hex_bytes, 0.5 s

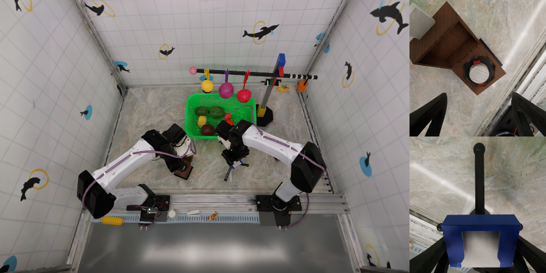R 104 832 347, -1 100 -6, 84 4 55, 56. L -153 812 334, 15 99 7, 44 0 -90, 65. Camera 945, -3 87 50, 100 4 0

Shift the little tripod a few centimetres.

7DC82B8F279F7FCB0B7DC800800800800800800544
